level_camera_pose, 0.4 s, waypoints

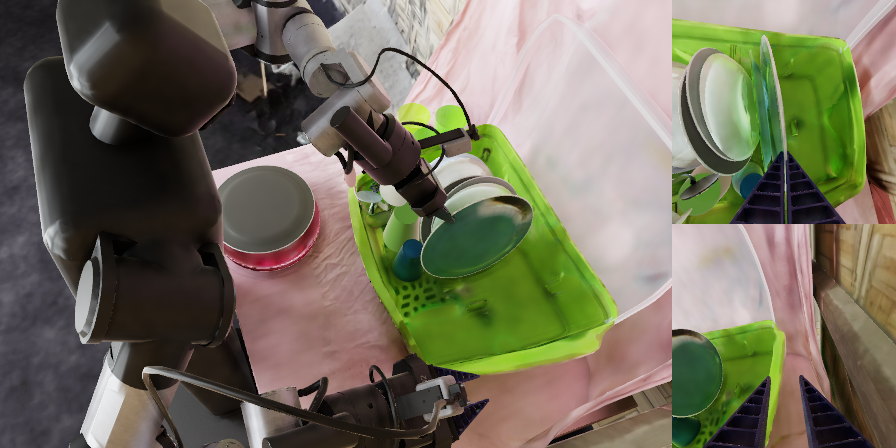R 190 728 166, 90 29 32, 29 15 -94, 31. L 195 781 467, 68 72 -16, 15 -35 -92, 4. Camera 1026, 0 86 50, 100 0 0
R548682291590529532529515406031 L549695367568572484515465408004

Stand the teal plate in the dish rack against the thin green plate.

L548698367567573484516465408019
